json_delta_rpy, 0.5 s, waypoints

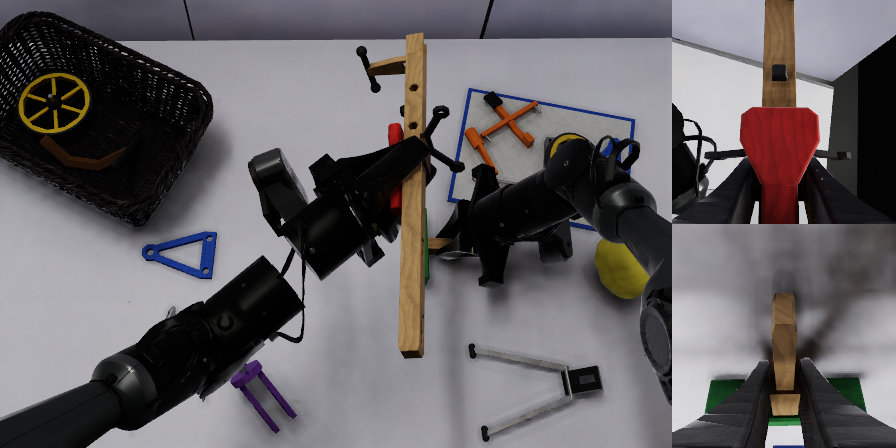R 404 -118 18, 0 52 -86, -100 0 0, 14. L 357 -49 313, 61 -77 15, 12 28 95, 25. Camera 28 14 931, 40 0 -92, 1 -100 0

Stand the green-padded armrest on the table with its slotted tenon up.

{"right": {"position": {"x": 31.2, "y": 43.7, "z": 116.0}, "rotation": {"roll": 7.5, "pitch": -27.7, "yaw": -15.3}, "grip": 0.00}, "left": {"position": {"x": 0.1, "y": 0.1, "z": 0.2}, "rotation": {"roll": -0.1, "pitch": 0.0, "yaw": 0.1}, "grip": 0.00}}
